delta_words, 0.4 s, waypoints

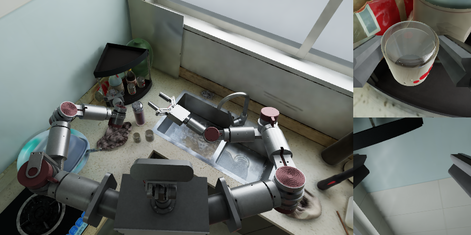R -98 888 688, -81 -13 57, -53 -25 -81, 82. L -393 1113 893, -37 57 73, 90 0 44, 56. Camera 1200, 2 84 54, 100 -2 0

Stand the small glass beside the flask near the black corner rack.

R right 0 open 1 L right 8 up 37 near 2 tipaway 0 close 11
